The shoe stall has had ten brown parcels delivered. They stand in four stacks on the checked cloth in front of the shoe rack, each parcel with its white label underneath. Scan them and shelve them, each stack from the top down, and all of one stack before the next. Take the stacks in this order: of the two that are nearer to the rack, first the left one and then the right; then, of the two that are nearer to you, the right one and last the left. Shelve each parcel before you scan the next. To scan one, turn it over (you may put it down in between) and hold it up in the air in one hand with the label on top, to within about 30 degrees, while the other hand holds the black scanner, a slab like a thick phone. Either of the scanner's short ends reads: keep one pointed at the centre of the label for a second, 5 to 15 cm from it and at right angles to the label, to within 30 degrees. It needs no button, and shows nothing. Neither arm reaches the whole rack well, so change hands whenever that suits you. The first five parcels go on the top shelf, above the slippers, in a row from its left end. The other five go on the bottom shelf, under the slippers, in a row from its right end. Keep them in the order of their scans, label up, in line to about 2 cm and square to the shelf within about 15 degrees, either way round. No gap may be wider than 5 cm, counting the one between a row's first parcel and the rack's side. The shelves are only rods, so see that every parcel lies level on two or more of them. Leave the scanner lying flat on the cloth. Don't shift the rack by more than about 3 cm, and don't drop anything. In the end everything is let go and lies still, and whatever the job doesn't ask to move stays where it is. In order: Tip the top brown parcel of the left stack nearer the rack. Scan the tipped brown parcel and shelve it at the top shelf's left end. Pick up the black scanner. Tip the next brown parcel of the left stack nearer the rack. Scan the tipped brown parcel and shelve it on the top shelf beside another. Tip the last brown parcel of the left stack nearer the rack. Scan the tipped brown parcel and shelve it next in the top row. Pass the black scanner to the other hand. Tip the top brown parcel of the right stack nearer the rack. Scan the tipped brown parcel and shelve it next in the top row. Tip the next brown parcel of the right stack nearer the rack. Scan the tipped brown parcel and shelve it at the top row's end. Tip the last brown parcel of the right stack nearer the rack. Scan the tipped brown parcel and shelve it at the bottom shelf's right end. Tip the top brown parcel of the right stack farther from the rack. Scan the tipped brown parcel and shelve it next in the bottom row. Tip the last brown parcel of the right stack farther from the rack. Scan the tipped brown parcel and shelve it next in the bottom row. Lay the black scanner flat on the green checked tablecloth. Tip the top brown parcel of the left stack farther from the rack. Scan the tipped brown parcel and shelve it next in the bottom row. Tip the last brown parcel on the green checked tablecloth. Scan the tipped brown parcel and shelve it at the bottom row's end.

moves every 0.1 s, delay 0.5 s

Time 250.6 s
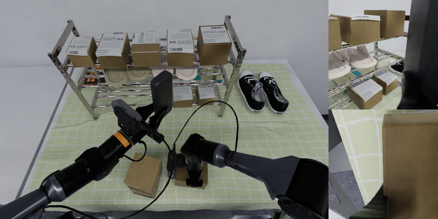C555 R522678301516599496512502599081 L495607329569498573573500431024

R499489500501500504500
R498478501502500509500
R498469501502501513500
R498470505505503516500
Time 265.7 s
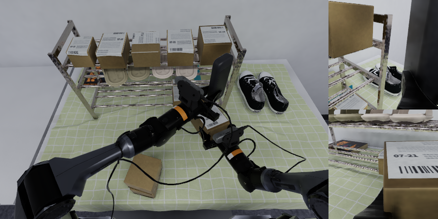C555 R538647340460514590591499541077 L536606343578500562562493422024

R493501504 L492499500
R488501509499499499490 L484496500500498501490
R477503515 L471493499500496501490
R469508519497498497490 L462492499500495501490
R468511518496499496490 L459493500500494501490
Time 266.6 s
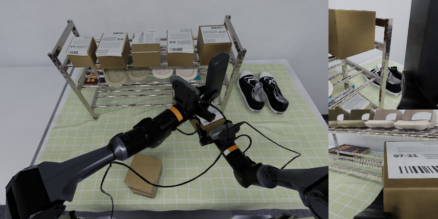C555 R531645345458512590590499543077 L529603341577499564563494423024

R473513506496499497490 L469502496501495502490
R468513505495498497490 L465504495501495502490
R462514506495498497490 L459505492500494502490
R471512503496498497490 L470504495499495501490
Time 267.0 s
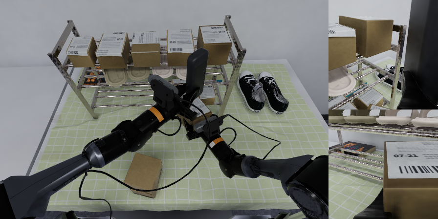C555 R519646351455515588589497546077 L515599340573499568568494427024

R474514505496499497490 L470505493500495502490
R473515509495500497490 L467508491500495502490
R470516513494501497490 L460510488500494502490
R478514508495501498490 L471509493499495502490
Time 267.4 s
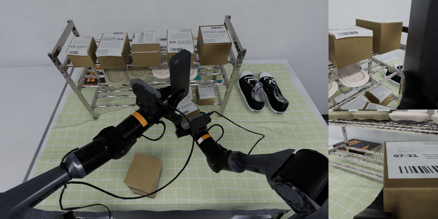C555 R509648353454518587588498547077 L503598337569498572572496431024

R481514511496503498490 L472510492499495502490
R483514517497506499490 L469513489500495502490
R482514523498508499490 L463516486500494502490
R487513516498506499490 L473513491499495501490
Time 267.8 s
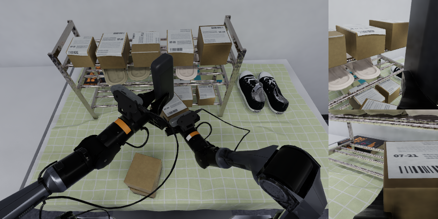C555 R500650357454521586588498547077 L492599333565498576576497435024

R487512516499508499490 L474515490499495501490
R486511519501510500490 L471518487499494502490
R485509520502511500490 L468520486499493502490
R486507527504514501490 L473519488499494502490
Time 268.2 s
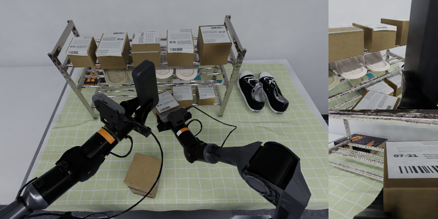C555 R494653363459522588591499542077 L481600329561497579579498439024

R487506532505516501490 L479517491499495502490
R491505523504513500490 L487513496499497501490
R495507521503510499490 L493510500
R495507519502508499490 L497507502
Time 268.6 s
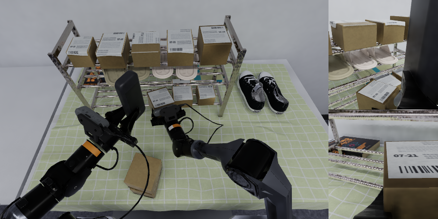C555 R490656370468521593595500533077 L472604323557497582582499443024

R495507520502507499490 L499505503
R495507516501505499490 L499504503
R497508512501504499490 L499504503
R498509510 L500504503
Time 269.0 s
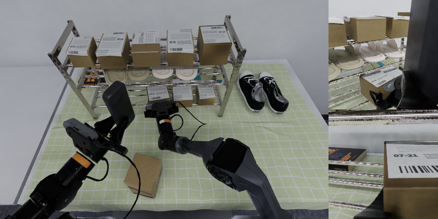C555 R488657380483515597598500517077 L467607320553497584585500447024

R499510509 L500504502
R500510508 L501503502
R500509507499501498490
R499509505
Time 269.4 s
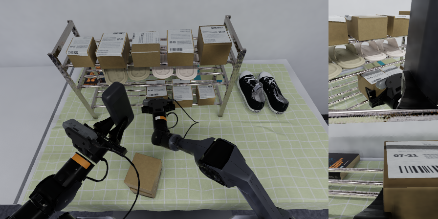C555 R486658385489512599599500511077 L466607321553497585585500447024

R498510503
R498509501
R498507501
R498506500
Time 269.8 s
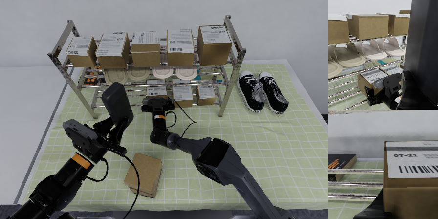C555 R486660388491511599600500509077 L466608321553498585585500447024

R498505500
R499506500
R499506500
R499505500
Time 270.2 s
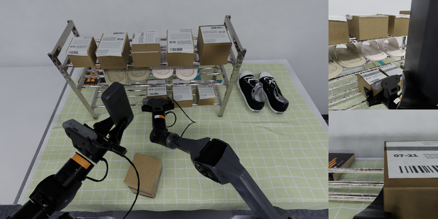C555 R486661389492511599600500508077 L466607321553497585585500447024

R499505500
R499504500
R499503500
R499503500
R499503500
R499502499
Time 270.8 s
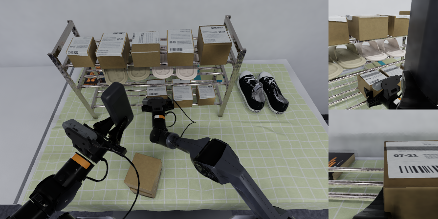C555 R486662389492511599600499508077 L466607321553497585585500447024

R499502499
R499502500
R499502500
hold
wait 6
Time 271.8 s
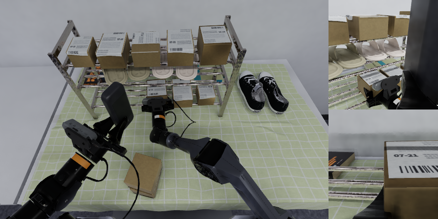C555 R486662389491512599600499509077 L466607321553497585585500447024

hold
R500501499500500500514
R500500499500500500514
R500500499500500500510
hold
R501498500
R501498499
R501498499
R501498500
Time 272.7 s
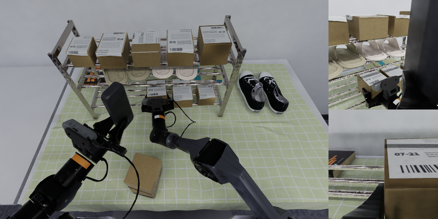C555 R485663389491512599600499509089 L466607321553497585585500447024

R501498500
R501498500
R501498500
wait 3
R500500497
R500500493498500500500
R501499485496500500500
R501497478494500500500
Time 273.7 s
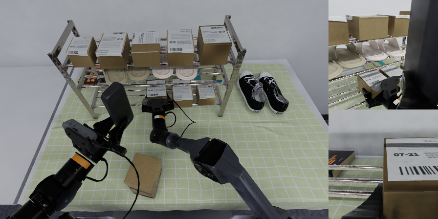C555 R486663389491512599600498509089 L466607321553497585585500447024

R501495468491500500500
R502494462489500499500
R503485459487499499500
R503479458485498499500
R503465462489494502500
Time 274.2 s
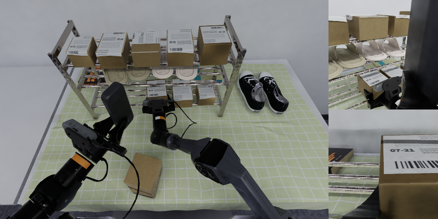C555 R487663386492516598600498508089 L466607321553497585585500447024

R503454466494492504500
R504447469500489506500
R506443470504488507500
R509444468506486508500
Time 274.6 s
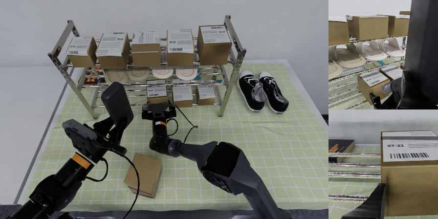C555 R488657373493528596600499508089 L466607321553497585585500447024

R511444466507485509500
R514447462507485508500
R516450459507485508500
R510459458506483506500
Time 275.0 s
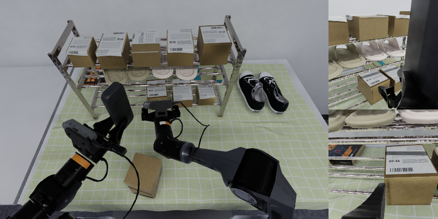C555 R490640362482529594598505517089 L466607321553497585585500447024

R503466457506481505500
R490478458506478503500
R481486458506476501500
R474491459506475499500
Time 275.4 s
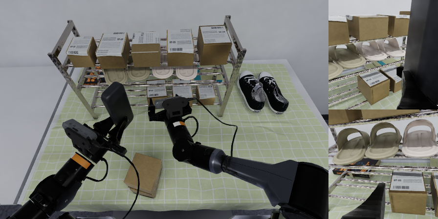C555 R497620350467518593594513532089 L466607321553497585585500447024

R473492458505476498500
R479495469503482498500
R480485470503482498500
R478474467505480498500
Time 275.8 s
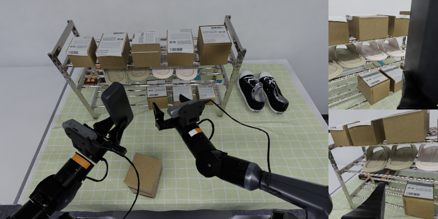C555 R497610337447508584584515552089 L466607321553497585585500447024

R479462464506480497500
R483454465508481496500
R490462474507487496500
R496473482505492496500
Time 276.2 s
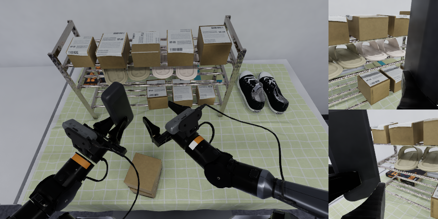C555 R489606325429504570570510571089 L466607321553497585585500447024

R498487491503496497500
R499495497
R499498499
hold
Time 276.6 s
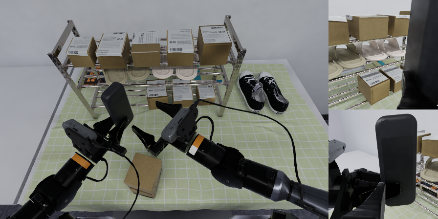C555 R483593314415501553553502585089 L466607321553497585585500447024

R499498501
R500498501
hold
hold
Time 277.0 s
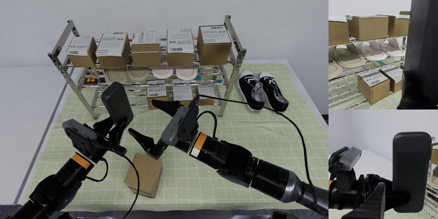C555 R483590311414502550550499586089 L466607321553497585585500447024

R495499503
R491499506
R481500512
R473503517
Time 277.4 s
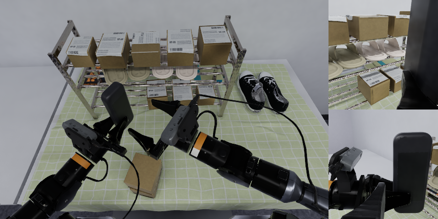C555 R483590311414502550550499587089 L466607321553497585585500447024

R478504513
R479504512
R480503512
R480503512
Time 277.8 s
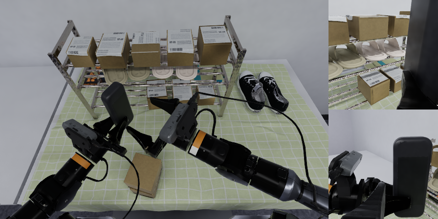C555 R480588313414501550550499586089 L466607321553497585585500447024

R485503509
R487503508
R489502507
R489503507
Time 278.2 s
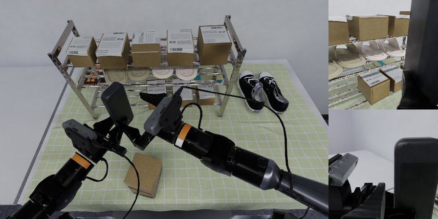C555 R473589318414502550550499586089 L466607321553497585585500447024

R490503506
R491504506
R491504506
R491504505
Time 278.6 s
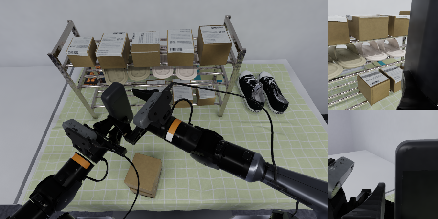C555 R469589320414502550550499586089 L466607321553497585585500447024

R493505504499501499460
R496505502500501499460
R498505502500501499460
R498504501500500499460
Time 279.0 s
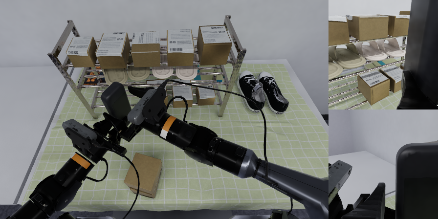C555 R466589322414502550550499586089 L466607321553497585585500447024

R498504501500500499460
R498504501499500499460
R498504501
R499504501
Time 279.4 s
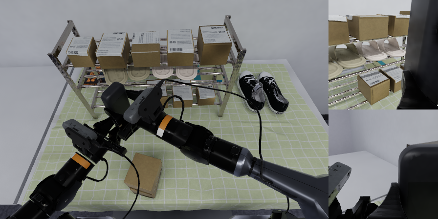C555 R465589322414502551551499586062 L466607321553497585585500447024

R499503501
R499503501
R499503501
R499503501
R499503500
R500503500
R500503500
R500503501
R500502500
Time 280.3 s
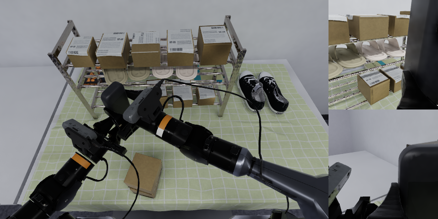C555 R465589323414502551551499586062 L466607321553497585585499447024

R500502500
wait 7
L500499500500500501526
L500499500500500501526
L500500500500500500520
R502484498503500504490 L499507500497500499500
R502481497505500505490 L501505499497500498500
R502482498505500505490 L501505499
R502484499503500505490 L501504499
R502486499502500504490 L500504500
R502489499501500503490 L500504500
